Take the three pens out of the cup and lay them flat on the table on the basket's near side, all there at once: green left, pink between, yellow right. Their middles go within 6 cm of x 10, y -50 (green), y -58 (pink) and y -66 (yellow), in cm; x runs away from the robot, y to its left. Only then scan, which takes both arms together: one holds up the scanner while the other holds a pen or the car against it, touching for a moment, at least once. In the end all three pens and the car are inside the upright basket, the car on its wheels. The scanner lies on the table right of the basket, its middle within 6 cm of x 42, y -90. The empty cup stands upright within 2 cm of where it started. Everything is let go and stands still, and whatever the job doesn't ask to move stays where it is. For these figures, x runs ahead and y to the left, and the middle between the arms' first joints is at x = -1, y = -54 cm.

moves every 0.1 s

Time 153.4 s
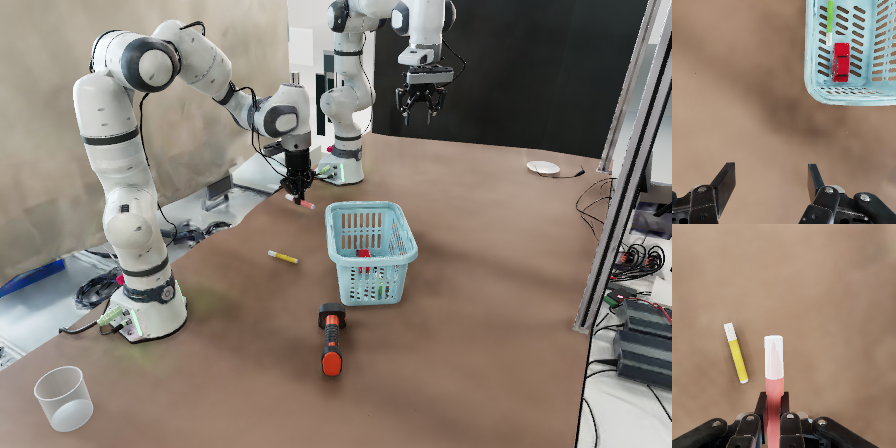C531 R472673575501600498568501574014e394554501 L560617585500600500400500492063e519554698

R518454471499516504490
R522468469499517505490
R525483469499517506490
R528493469499516506490
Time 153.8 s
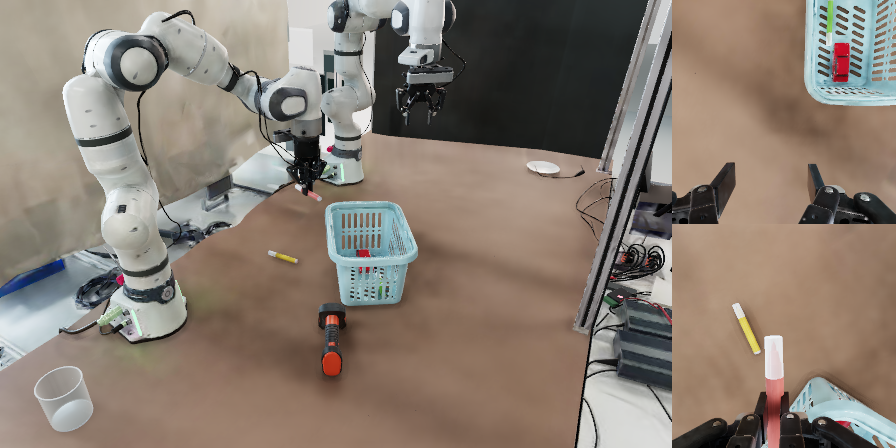C531 R479662564499600496579504561014e391553498 L560617585500600500400500492063e519554698

R530499470499516507490
R521502481500511506490
R524504481499511506490
R526504479499511506490
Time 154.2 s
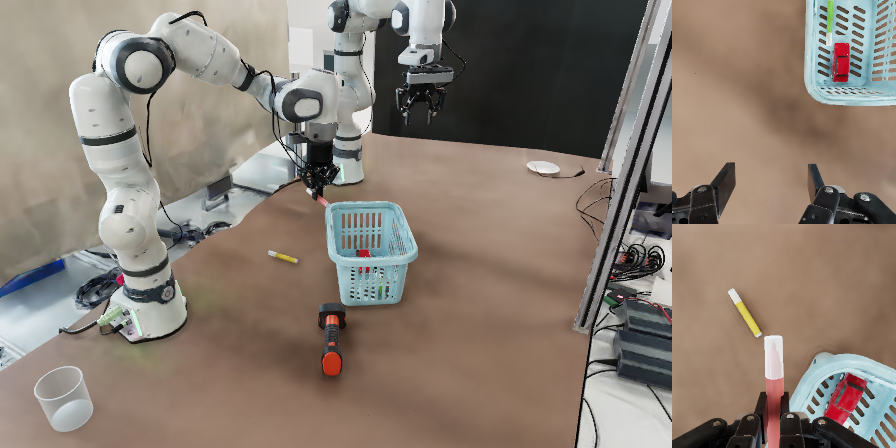C531 R487662556493600495586508550014e396554498 L560617585500600500400500492063e519554698

R531504474498513506490
R525503480499510505490
R527503479499510506490
R527503478499511506490
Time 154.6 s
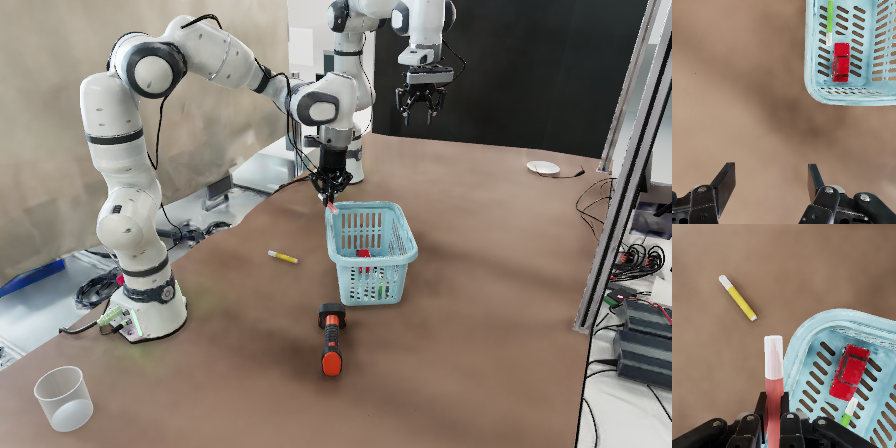C531 R495663547489599494591513539014e403555497 L560617585500600500400500492063e519554698

R531503474499513506490
R525502481500510505490
R527503480500510506490
R528503479500511506490
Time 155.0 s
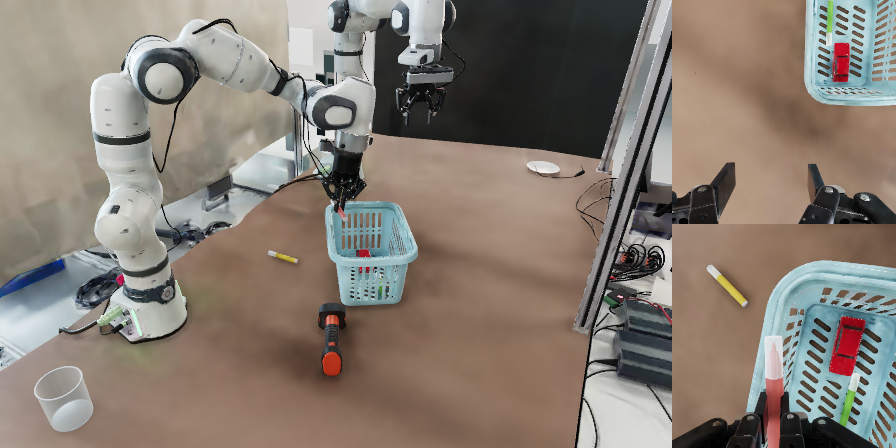C531 R502664539484599494595517527014e410557496 L560617585500600500400500492063e519554698

R530502478500511506490
R523502484501508505490
R521502486501507505490
R518502489501507504490
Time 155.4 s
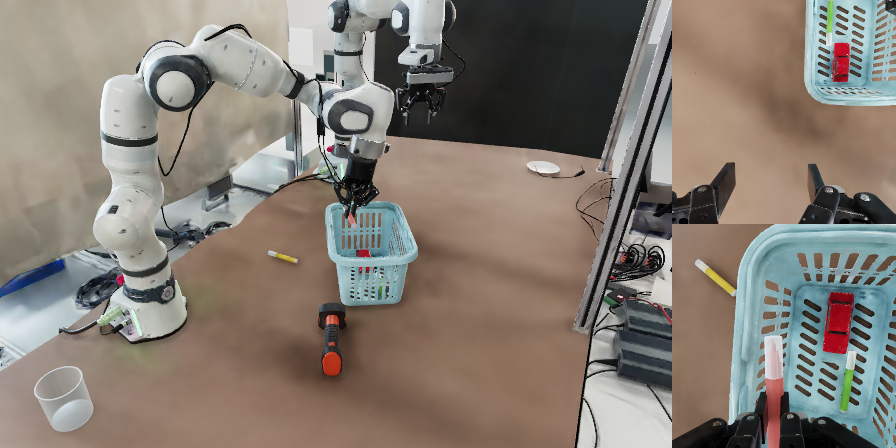C531 R509665532480598495596521518014e416560495 L560617585500600500400500492063e519554698

R517501491501507504490
R515500491501506504490
R512500494501504503490
R511500495501503503490
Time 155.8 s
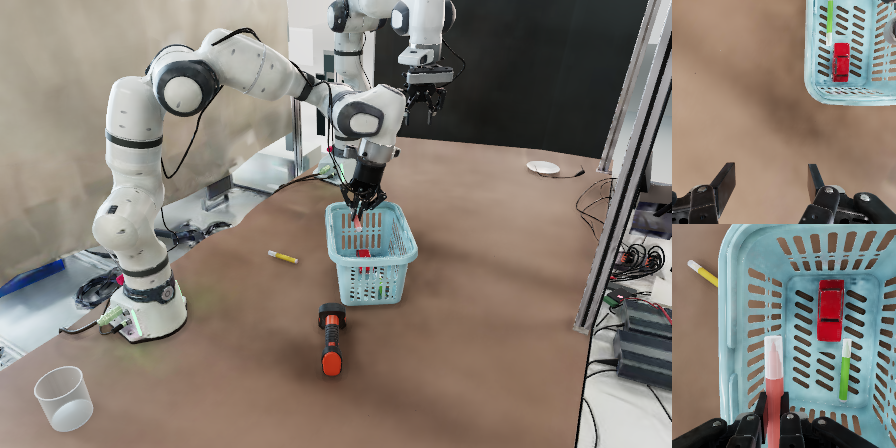C531 R513665529477597496597523512014e421562495 L560617585500600500400500492063e519554698

R509500497501503503490
R508500497501503503490
R509500496501502502490
R509500495502502502490
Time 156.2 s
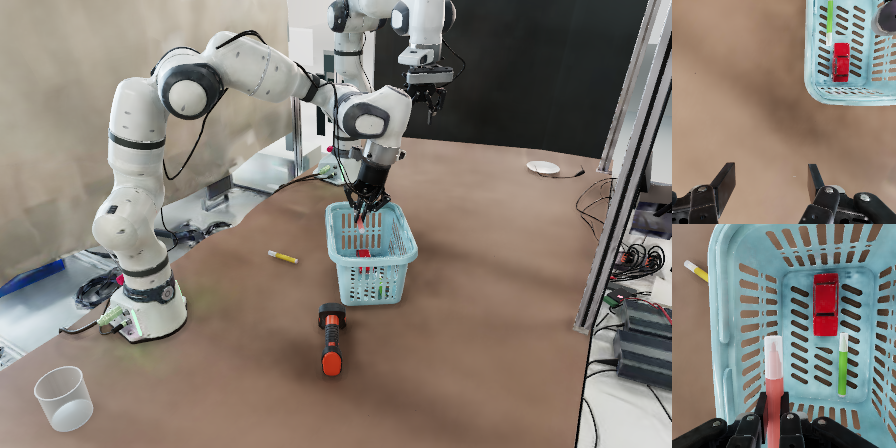C531 R515665527476597496597524509014e423563494 L560617585500600500400500492063e519554698

R507500497502502502490
R505500499502501502490
R502499501
R501499503
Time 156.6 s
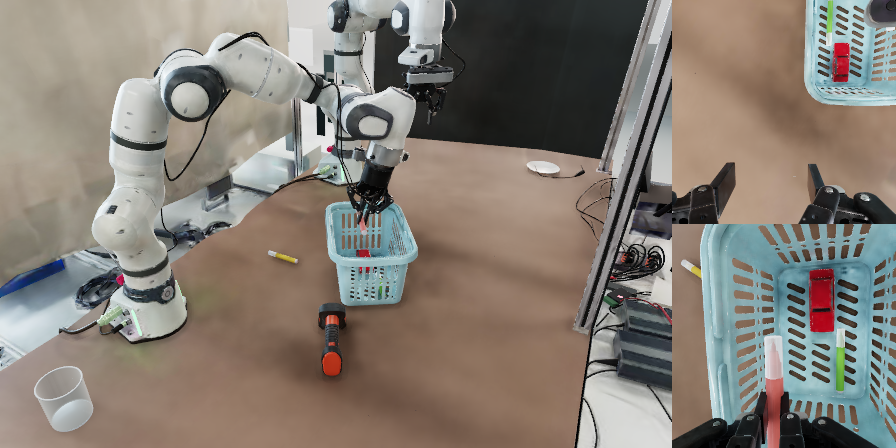C531 R517665526475597497597525507014e424564494 L560617585500600500400500492063e519554698

R500499503
R500499503
R500499503
R500499503
R500499503
R500499503
R500500503
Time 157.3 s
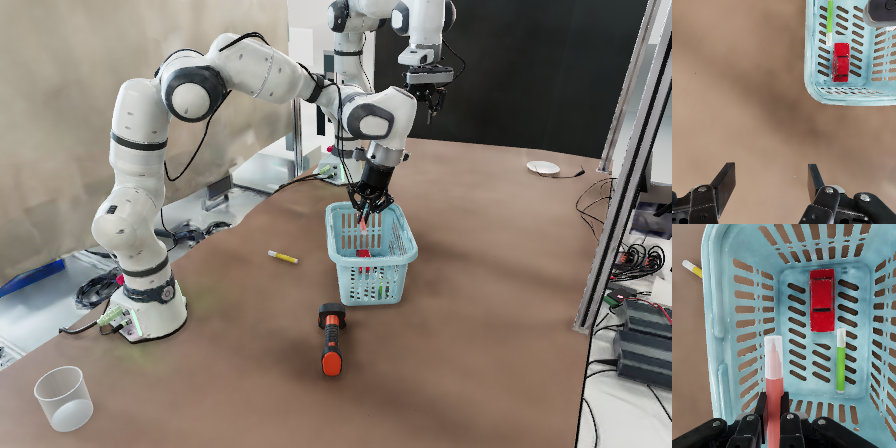C531 R517665526475597497596526507014e425564494 L560617585500600500400500492063e519554698

R500500503
R500500503
R499500503
R499500503
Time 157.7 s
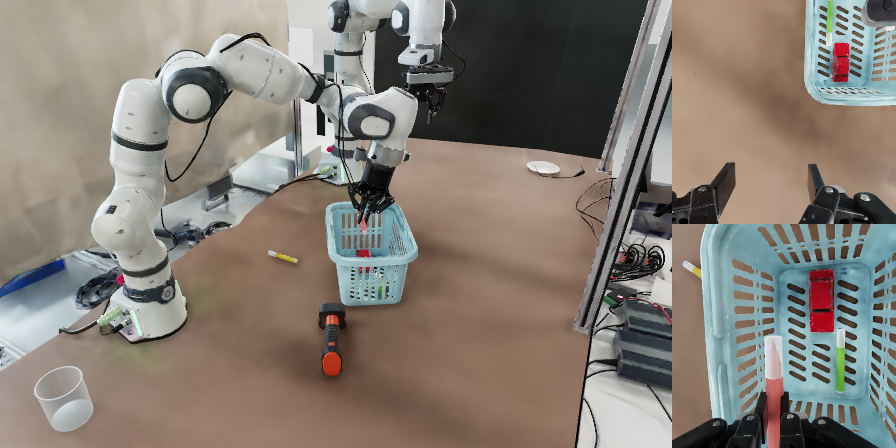C531 R517665526474597497596526507014e425564494 L560617585500600500400500492063e519554698

R499499503
R499499503
R499499503
R499500502
R499500502
R499500502
R499500502
R499500502
R499500502
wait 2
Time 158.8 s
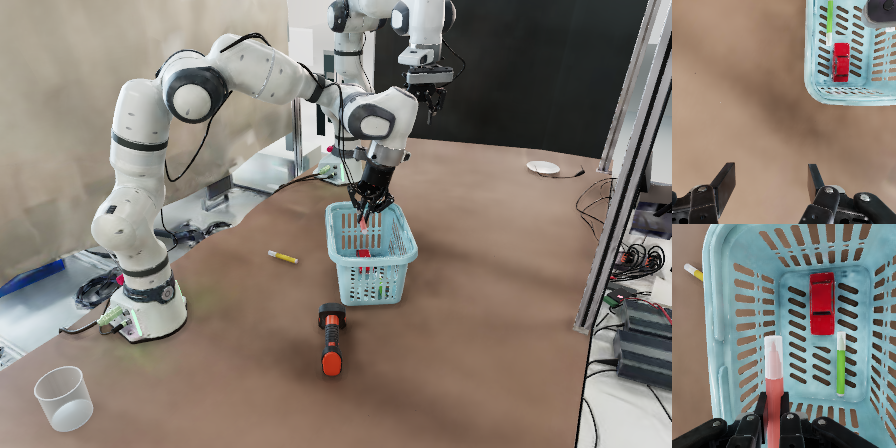C531 R517665527474597498596526507014e425564494 L560617585500600500400500492063e519554698

hold
hold
R499511500
R499523500
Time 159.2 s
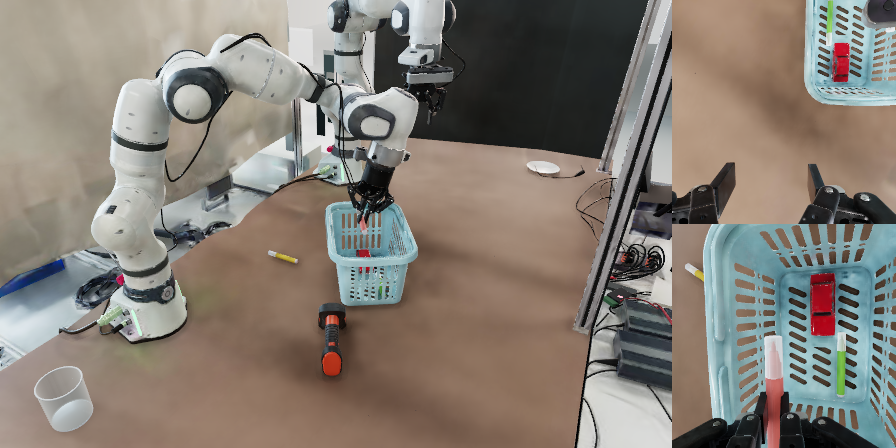C531 R517666527474596498596526508014e426565494 L560617585500600500400500492063e519554698

R499537498
R498548497
R498547495
R497548493
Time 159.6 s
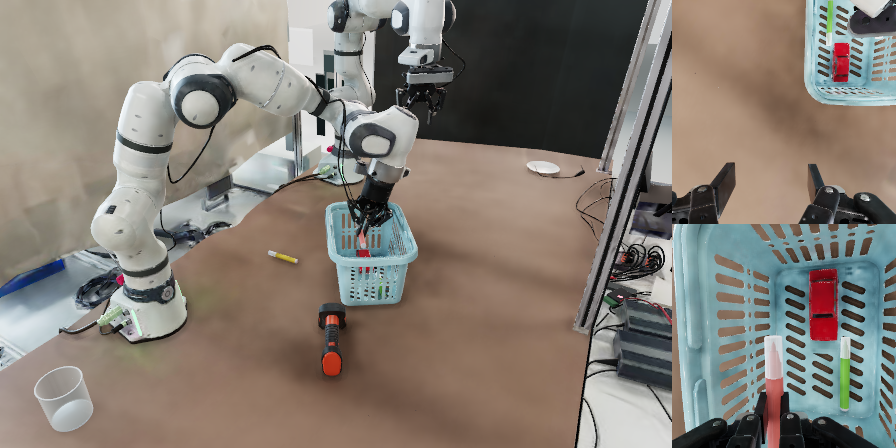C531 R517678527472596499596528508014e429567494 L560617585500600500400500492063e519554698

R496547490
R496548489498500497490
R495550487498500497490
R495551486497499497490
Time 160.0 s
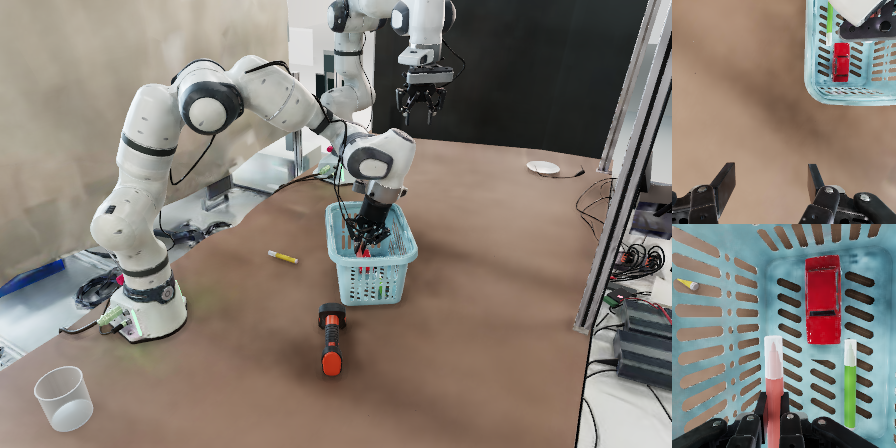C531 R515691526472596501596528507014e433570493 L560617585500600500400500492063e519554698

R496546487497499497490
R496544487497499497490
R496543488497499497490
R497538488497499497490
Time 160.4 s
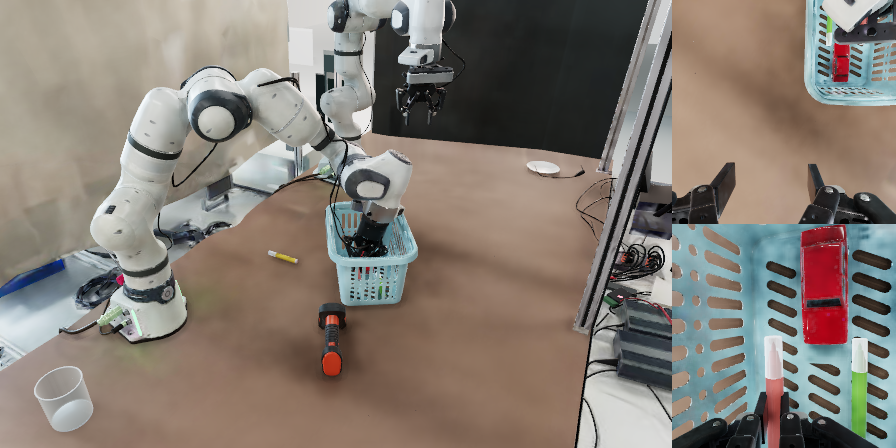C531 R514704524472596501596528507014e437574493 L560617585500600500400500492063e519554698

R498534489497499498490
R499528491498499497490
R500525493498499497490
R500520493497499497490
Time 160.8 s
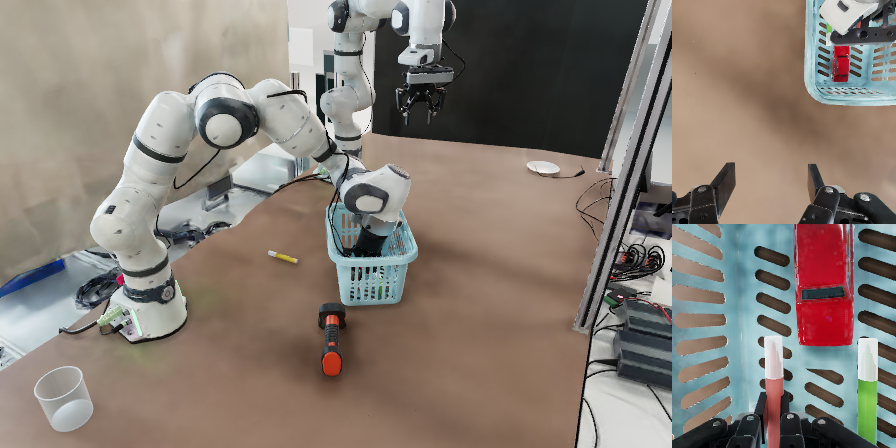C531 R514712523472596501596528507014e440577493 L560617585500600500400500492063e519554698

R500517493497498497490
R500511494497498497490
R501507494497499497490
R501503494497499497514
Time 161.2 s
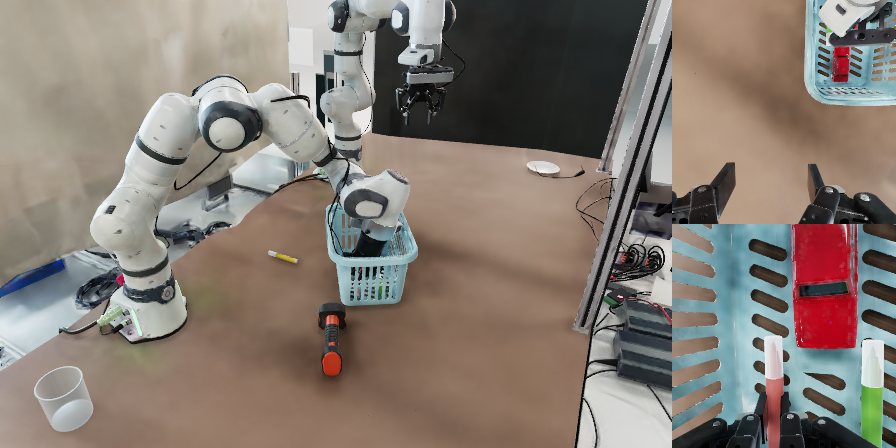C531 R513715523471596501596528507014e442578493 L560617585500600500400500492063e519554698

R501502494497499497510
R501502494497499497510
R501502494497499497500
R501502494497499497500
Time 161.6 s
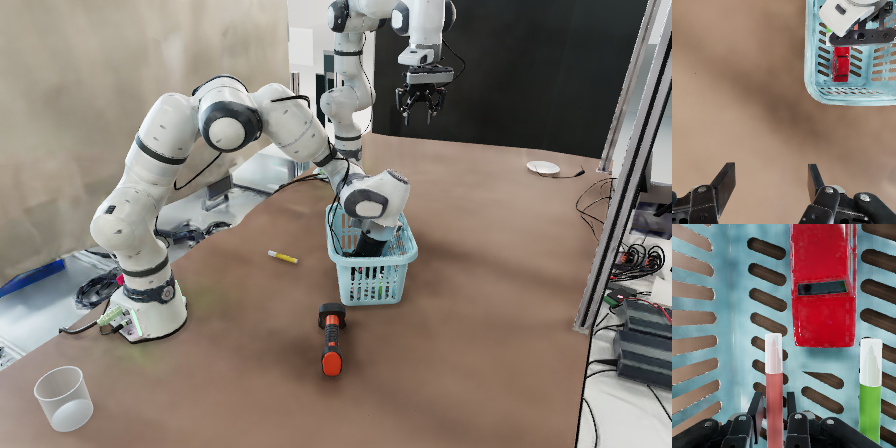C531 R514716522472596500596528507024e442578493 L560617585500600500400500492063e519554698

R499502495497499498500
R498501497
R497500499
R498499499
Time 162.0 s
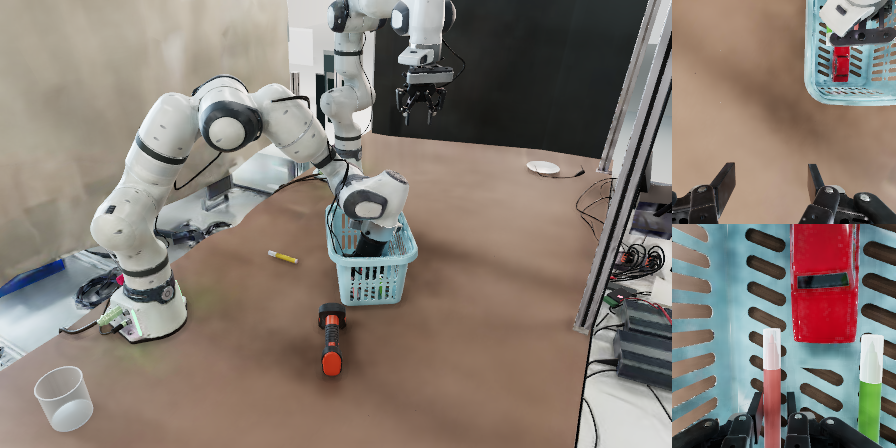C531 R514716521473596499596527508024e441577493 L560617585500600500400500492063e519554698

R498499499
R498499499
R498487499
R498475500
R499460500
R497448501
R497435504
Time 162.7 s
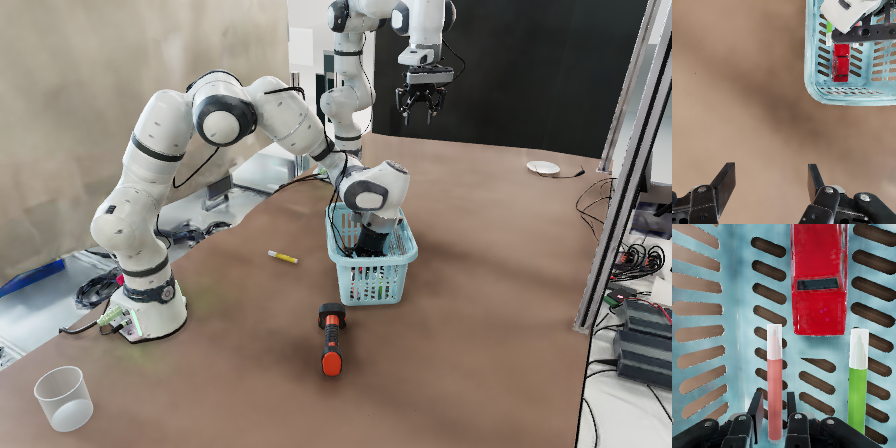C531 R516708521475597497596525508024e438575493 L560617585500600500400500492063e519554698

R497426508
R498419511
R499416513
R499415513502502502500
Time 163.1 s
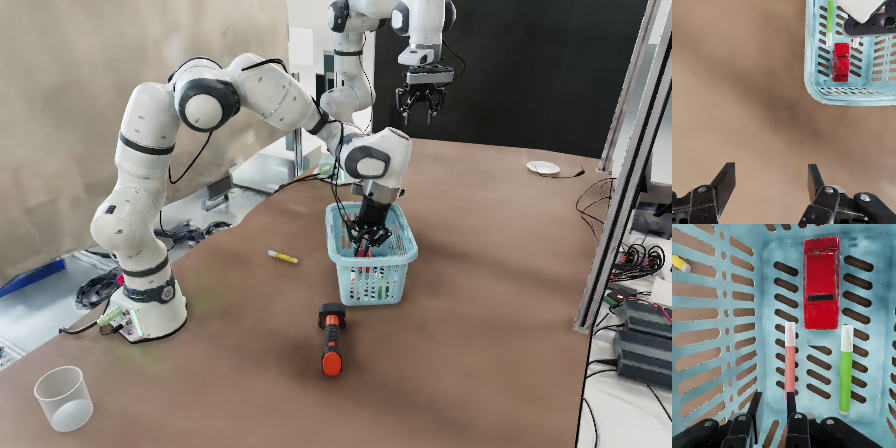C531 R516686522476597496597525508024e430568493 L560617585500600500400500492063e519554698

R500416514502502502500
R490425520503496500521
R480434526503490499521
R467456530503483498519
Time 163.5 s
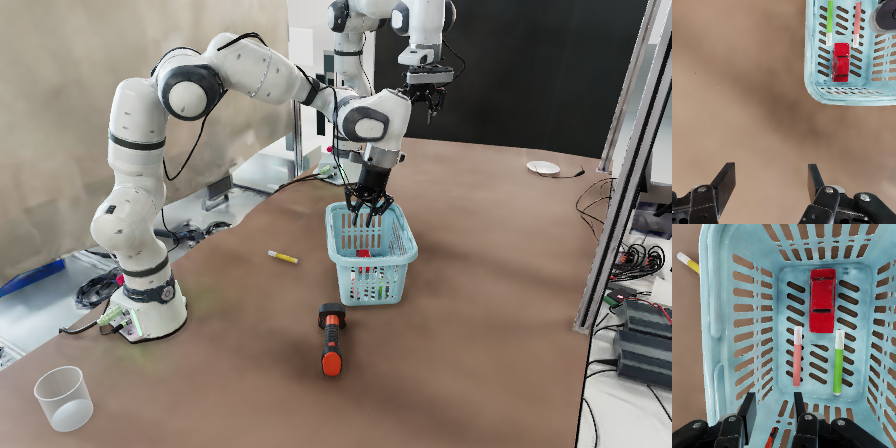C531 R516665527478598495597522513040e422563494 L560617585500600500400500492063e519554698

R457473531503478498509
R461488522503482499500
R459496519503481498500
R459499519504479496500
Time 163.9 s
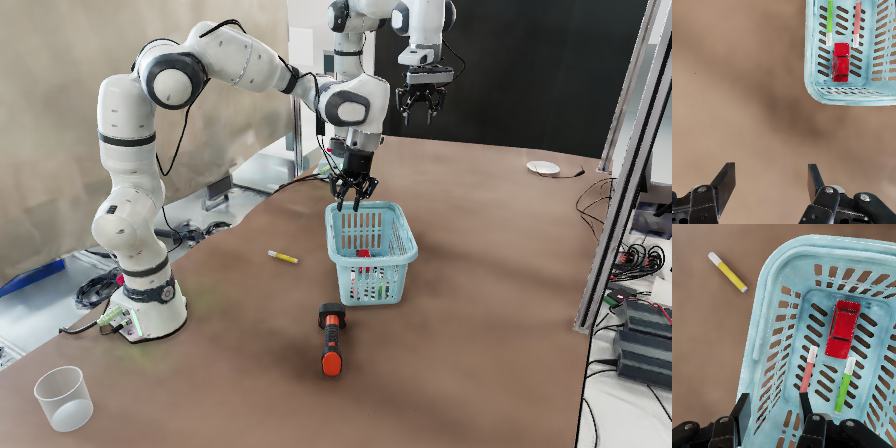C531 R506661535482598492593520531045e413558496 L560617585500600500400500492063e519554698

R466500515504483497500
R462498518504482496500
R459497520505480496500
R465497517504483496500
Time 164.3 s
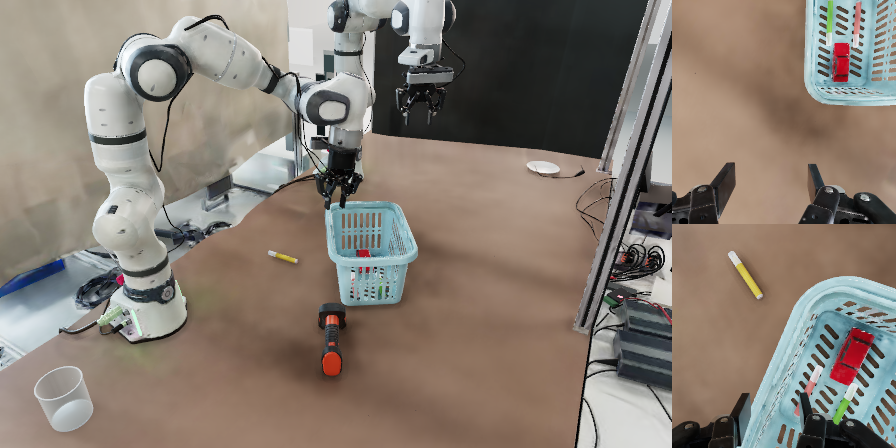C531 R497662541487599491586516548045e404555496 L560617585500600500400500492063e519554698

R462497518505482496500
R459497520505480496500
R466497516505483497500
R463497518505482496500
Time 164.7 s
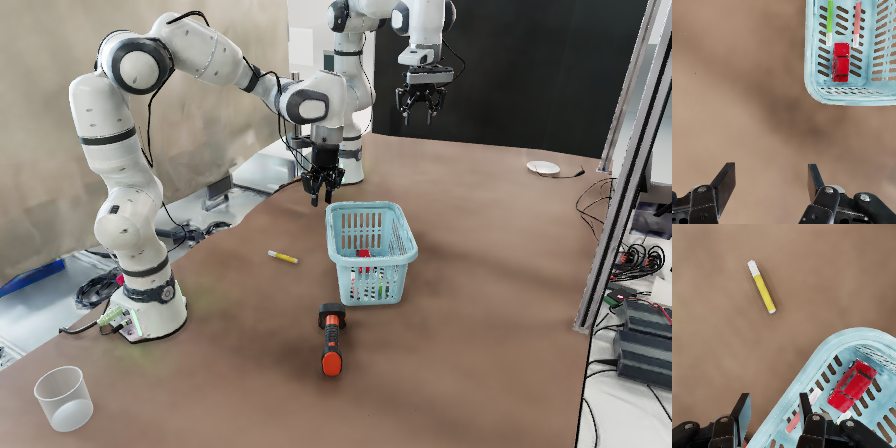C531 R488662547492599492577511563045e394553497 L560617585500600500400500492063e519554698

R461498520506480496500
R467498516505483497500
R465504517505482497500
R463509518506481497500
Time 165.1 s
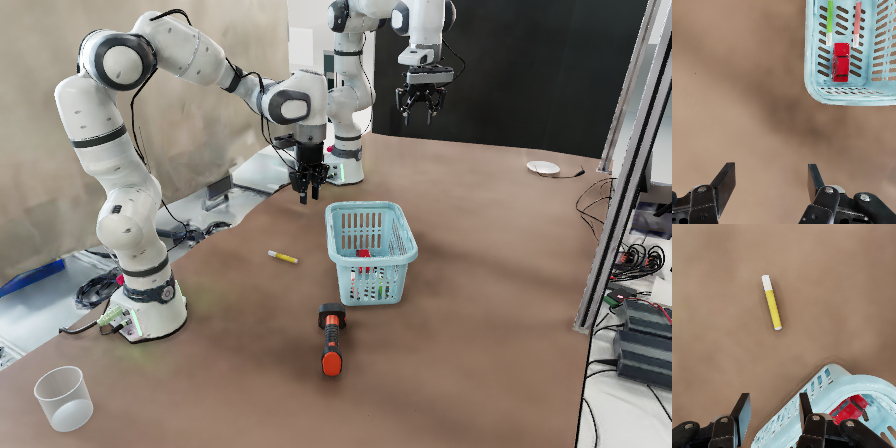C531 R479663552496600495565506576045e386552497 L560617585500600500400500492063e519554698

R465511517506483497500
R467521514505486498500
R471528511504489498500
R473536509504490499500
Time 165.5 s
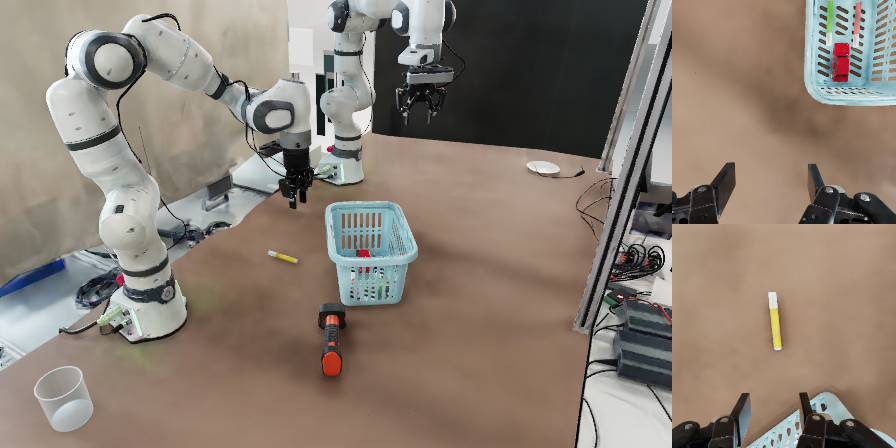C531 R471669557500600497554502584045e381552497 L560617585500600500400500492063e519554698

R480528507503493499500
R484531505503495500500
R488535505502497501500
R489539505502498501500
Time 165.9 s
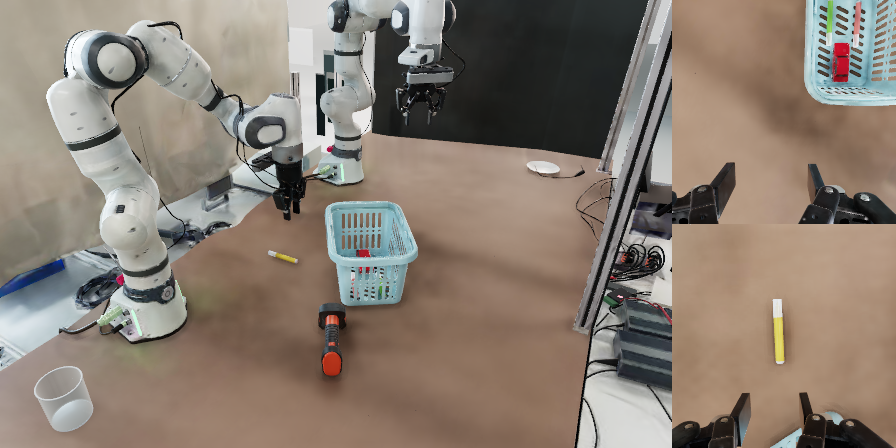C531 R466679557501600498550501587045e382552497 L560617585500600500400500492063e519554698

R491532505
R493530505
R495525505
R496523505
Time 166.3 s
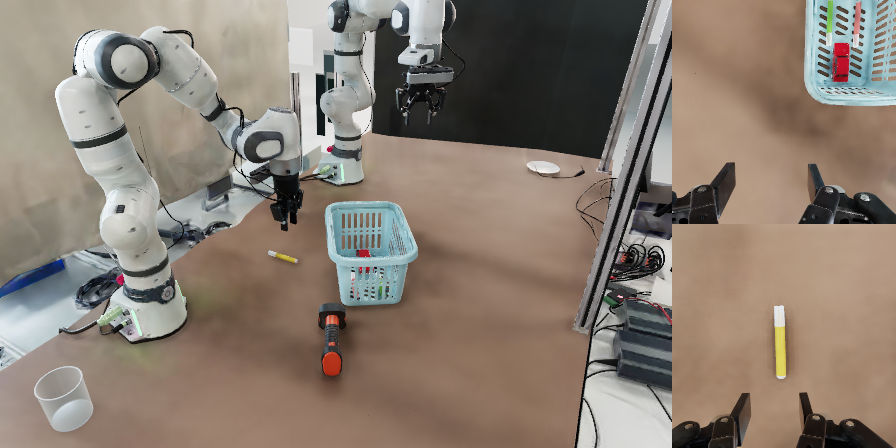C531 R464688557500600500549500587045e386553498 L560617585500600500400500492063e519554698

R497521504
R498517504
R499515503
R499513503
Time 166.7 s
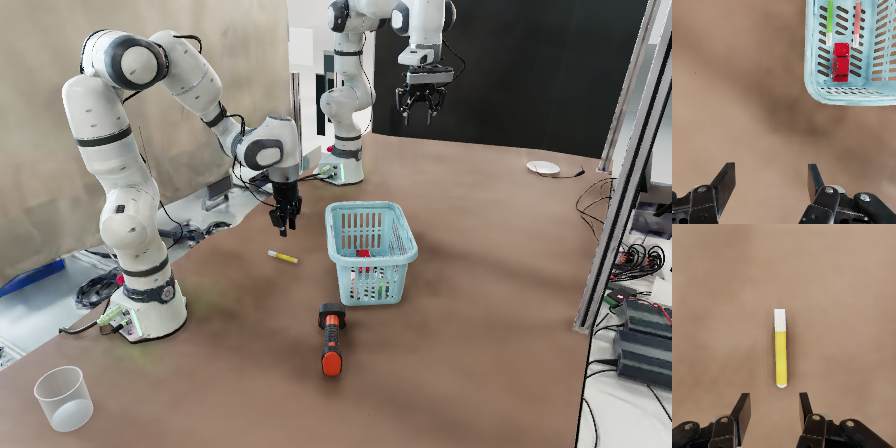C531 R463693557500600500549500587045e390553499 L560617585500600500400500492063e519554698

R499512503
R499511503
R499511503
R500510502
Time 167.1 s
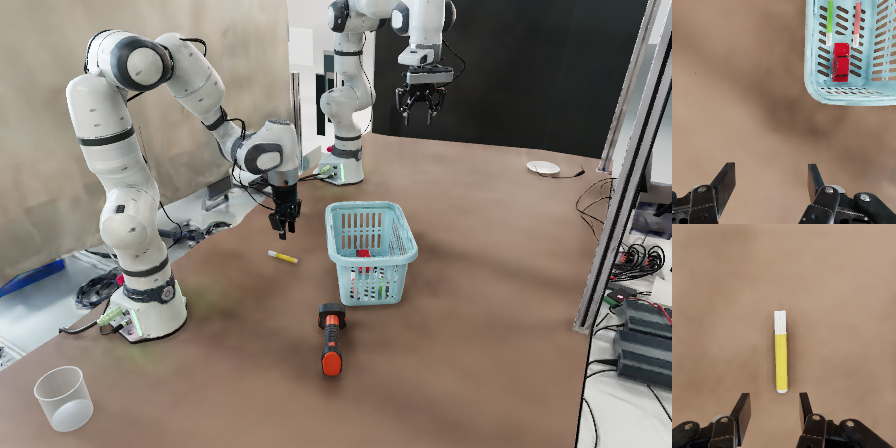C531 R462695558500600500549500587045e392553500 L560617585500600500400500492063e519554698

R500507502
R501505502
R501503502
R502502502
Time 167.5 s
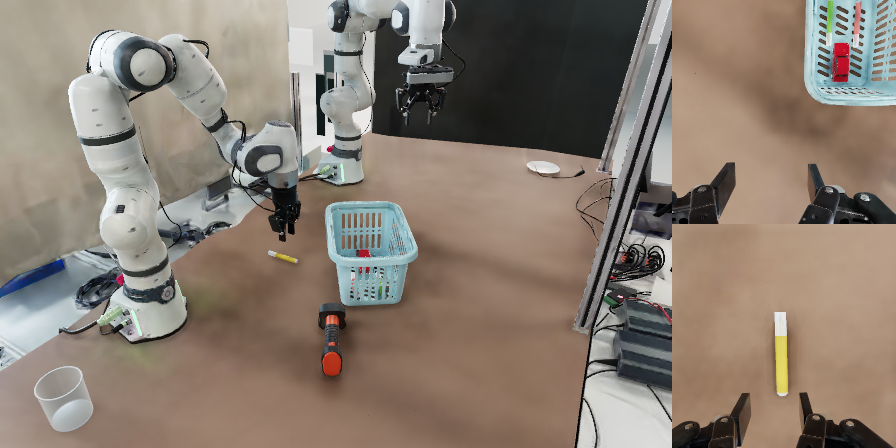C531 R462697558500600500549500587045e393554500 L560617585500600500400500492063e519554698

R502501502
R502501502
R501501502
R501501502
R501501502
R497512504
R493523507
R488535509
R486539510
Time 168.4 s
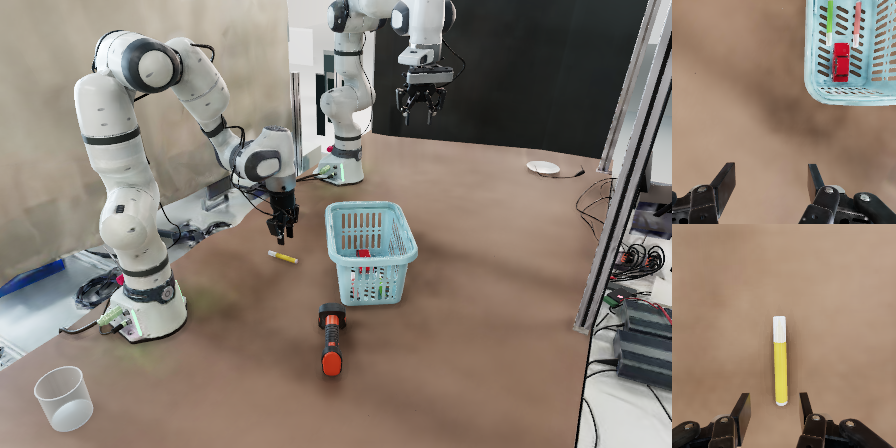C531 R460702559501600499549500587045e397554501 L560617585500600500400500492063e519554698

R489534509
R492529508
R495524507
R498519506
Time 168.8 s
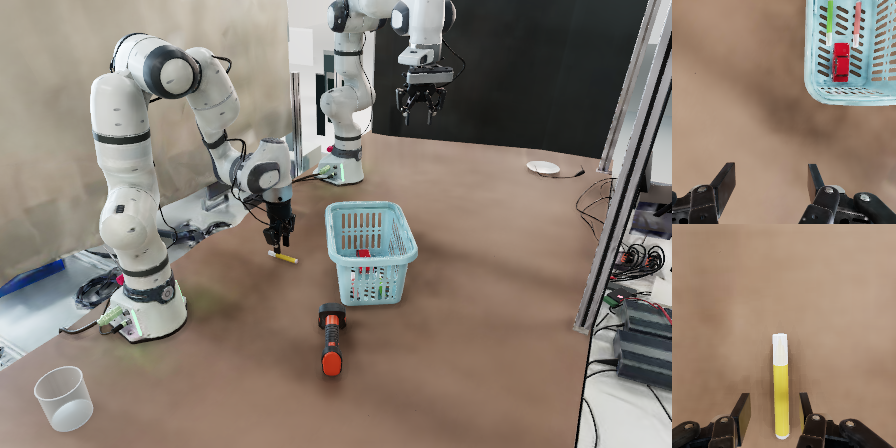C531 R456710560500600499549500587045e405557503 L560617585500600500400500492063e519554698

R500517504
R501515504
R502514504
R502513504
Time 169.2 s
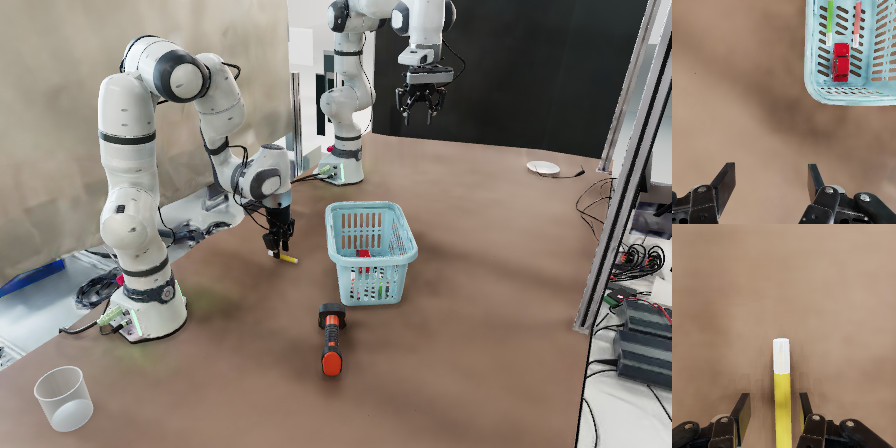C531 R456714560500600499549500587045e410558504 L560617585500600500400500492063e519554698

R503509505
R504508505
R504507505
R505507505
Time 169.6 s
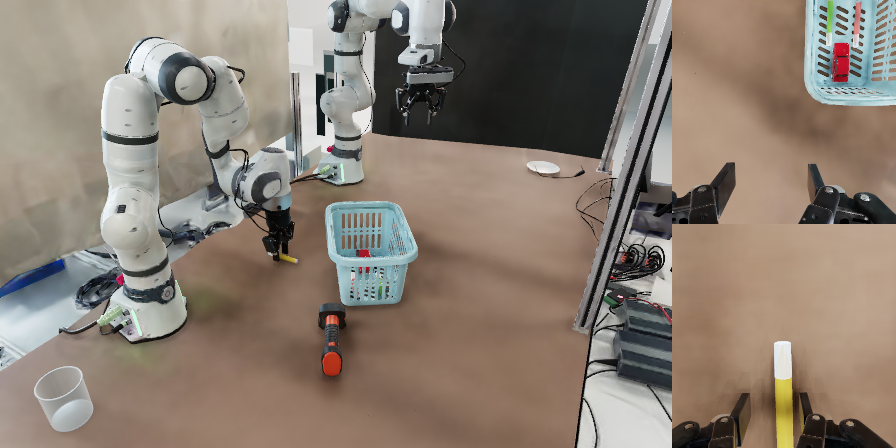C531 R455717560500600500549500587045e412559504 L560617585500600500400500492063e519554698

R505507505
R505506506
R505504506
R505503506
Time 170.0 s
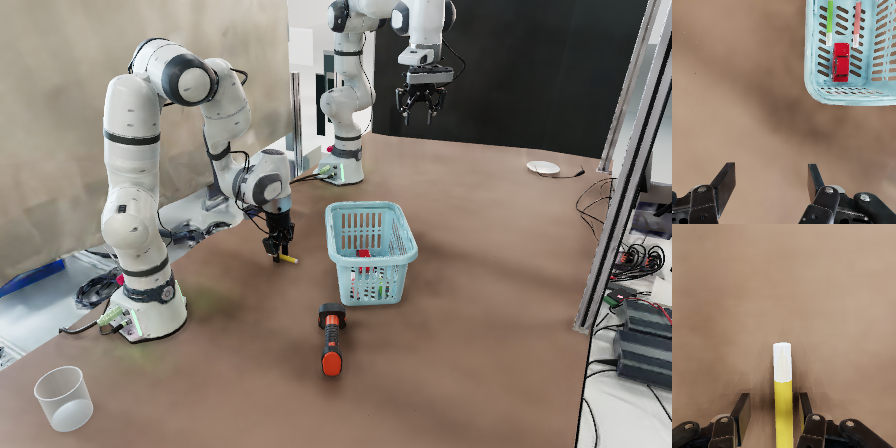C531 R455718560500600500549500587045e413560505 L560617585500600500400500492063e519554698

R505502505
R505502505
R505501504
R505501504
R505501504
R505501504
R505501504
R504502504
R502502503
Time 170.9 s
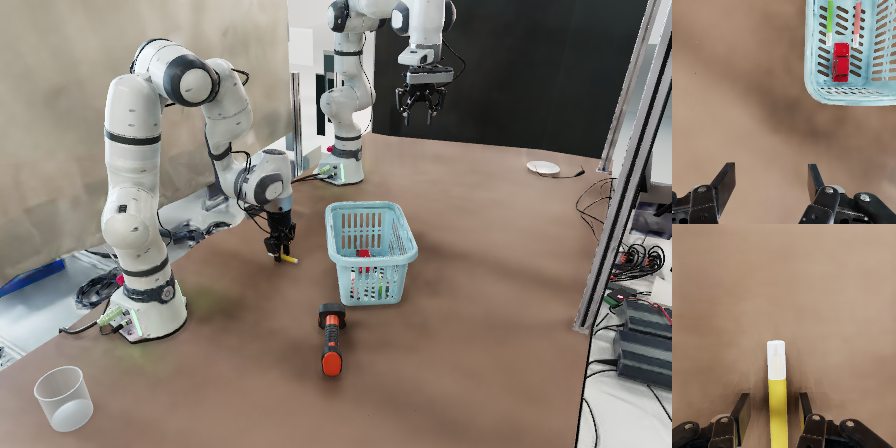C531 R456718561500600500549500587045e414560505 L560617585500600500400500492063e519554698

R501502502
hold
hold
hold
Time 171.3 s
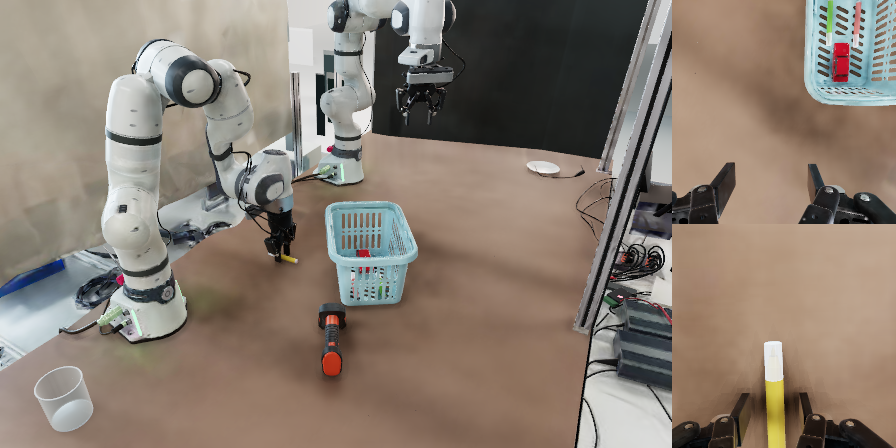C531 R457718561500600500549500587045e415561505 L560617585500600500400500492063e519554698

R500499500500499500460
R500499500500499500460
R500499500500499500460
R500500500500499500468
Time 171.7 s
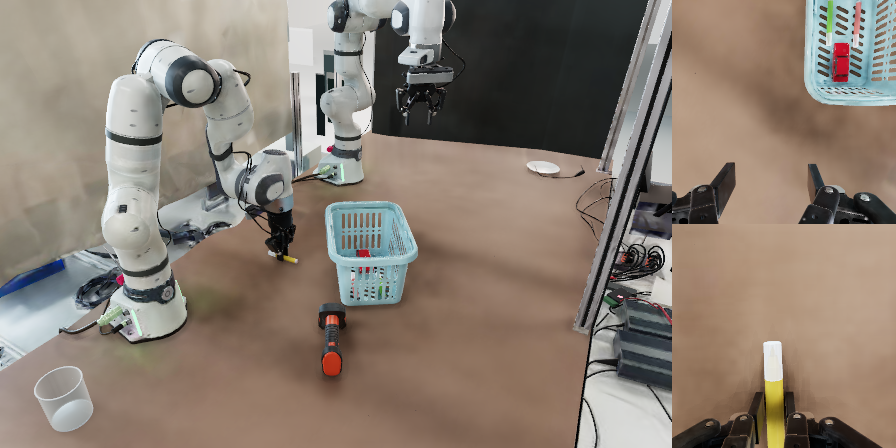C531 R457718561500600500549500587018e415561505 L560617585500600500400500492063e519554698

R500500499500499500478
R500500499500499500486
R500500499500500500486
R500500499500500500486
R500500499
R500500499
R500500499
R500500499
R500489499
R500479500
R500467499
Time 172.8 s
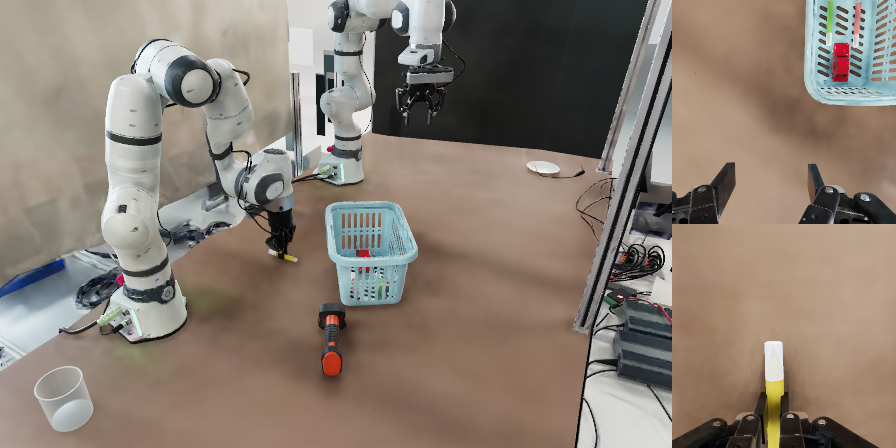C531 R457717562500600501550499587014e413560505 L560617585500600500400500492063e519554698

R501458497499500500490
R502450494498502500490
R503445493498503499490
R505435492498506499490
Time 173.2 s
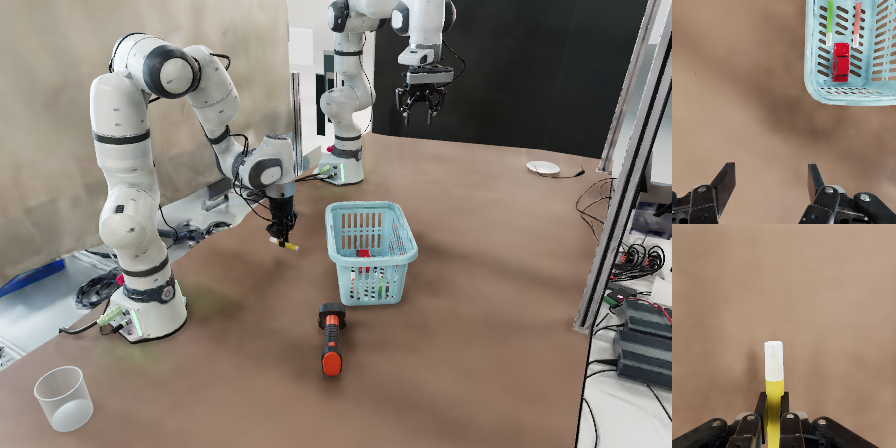C531 R458705563499600501553499585014e402556503 L560617585500600500400500492063e519554698

R506427492499508499490
R507420493499511500490
R507416493499512500490
R511417492499514500490
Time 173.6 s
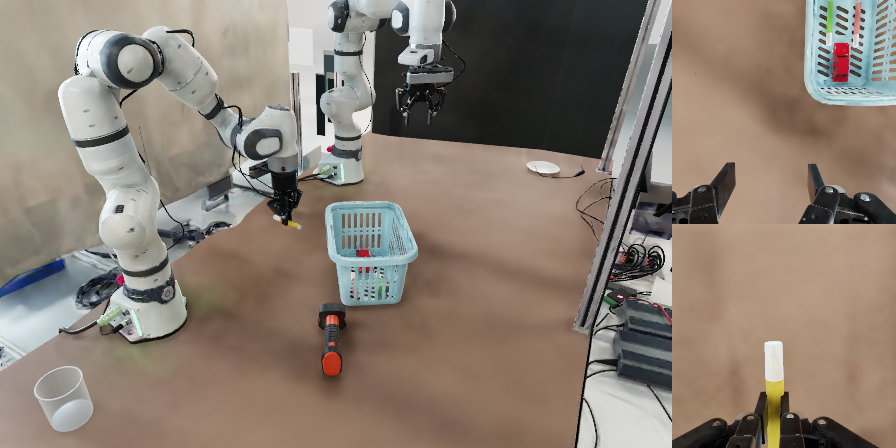C531 R462684563500600500562500578014e386553499 L560617585500600500400500492063e519554698

R515419490500515500490
R522438484500517501490
R527455481501518502490
R530470479501518502490
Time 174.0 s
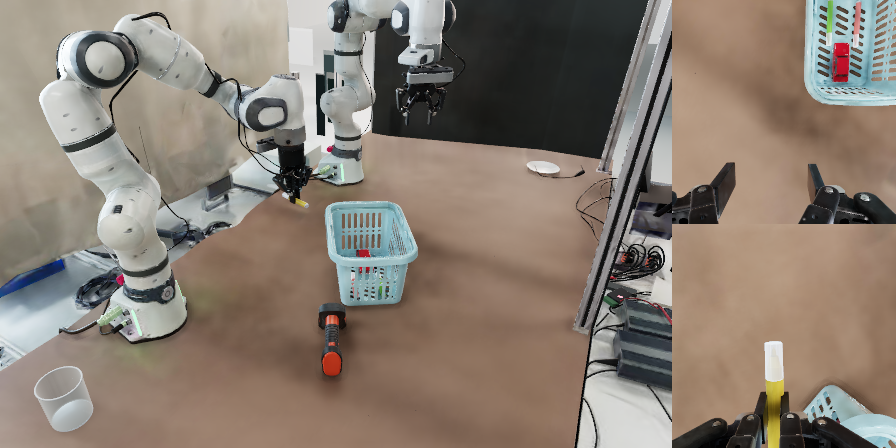C531 R470665558502600500574498567014e377552497 L560617585500600500400500492063e519554698

R520484485501513503490
R522493485500512503490
R526499484500512503490
R533502480500514503490
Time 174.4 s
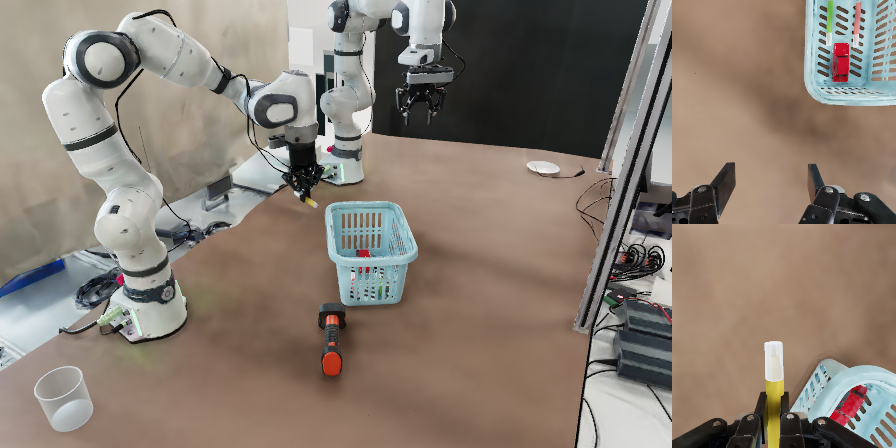C531 R479662553502600500582498557014e379552497 L560617585500600500400500492063e519554698

R527502484500511503490
R530502484500511503490
R533502484500511503490
R537502481500513502490
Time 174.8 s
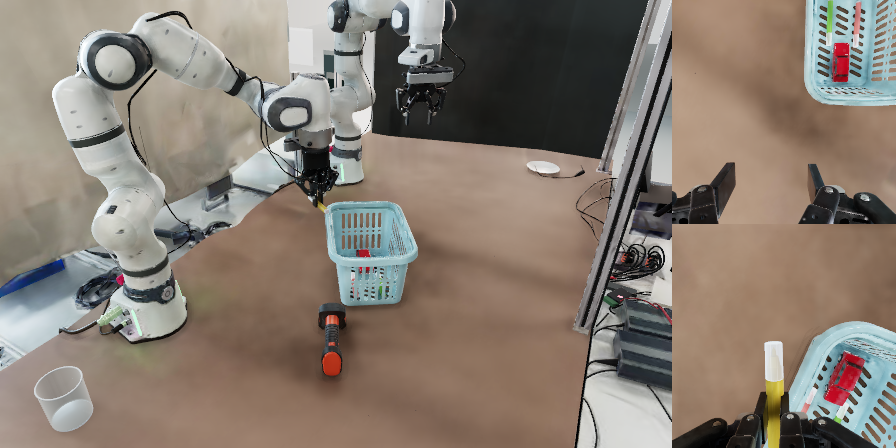C531 R488663546502600500588498547014e386552497 L560617585500600500400500492063e519554698

R529502486500510502490
R531502485500511502490
R533502485500511502490
R538502482500513502490
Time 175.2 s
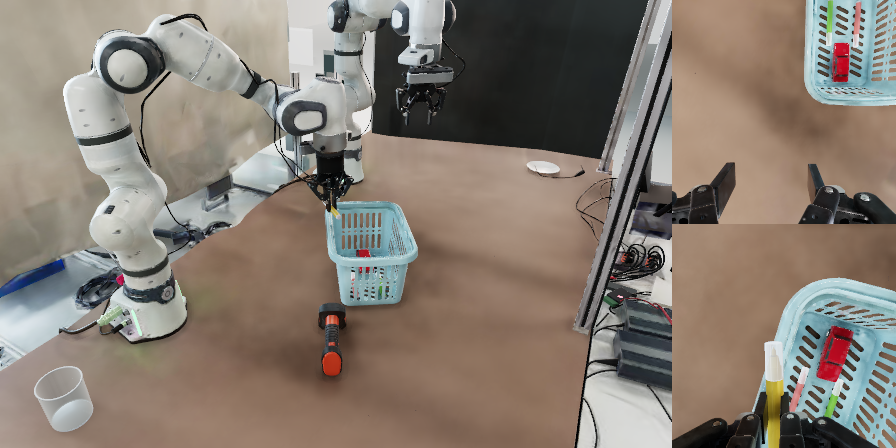C531 R498663540502600500593498536014e394553496 L560617585500600500400500492063e519554698

R530501486500510502490
R532502485501511503490
R533502485501512503490
R535501483500512502490
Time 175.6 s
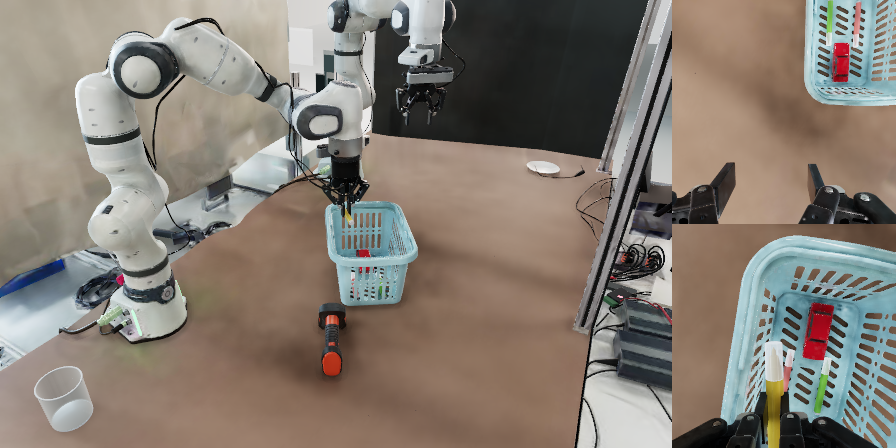C531 R508664534502600500597498525014e401554495 L560617585500600500400500492063e519554698

R526501488500509502490
R523501490500508503490
R519500492500507503490
R518499492500507502490
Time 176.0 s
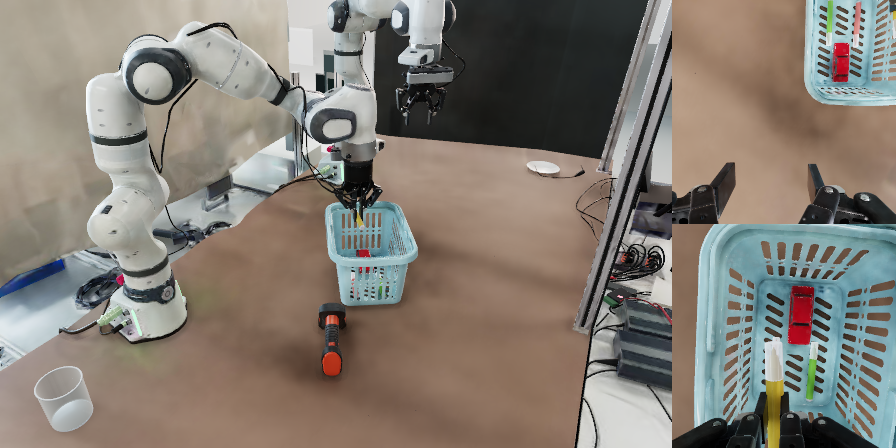C531 R516665530502600500599498517014e408556493 L560617585500600500400500492063e519554698

R516499493500506502490
R512499495500505502490
R510498496500504502490
R508498497500503502490
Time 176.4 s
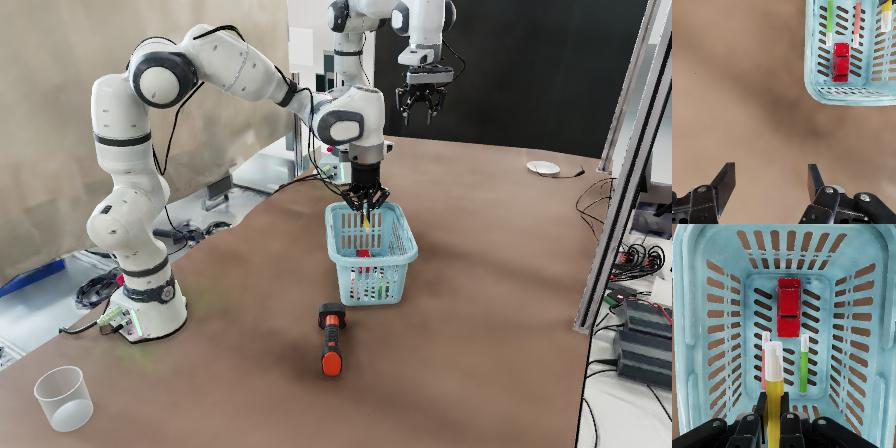C531 R520665528502600500599498512014e411557493 L560617585500600500400500492063e519554698

R507498497500503502490
R507498496500503503490
R507498496500503503490
R506498497500503502490
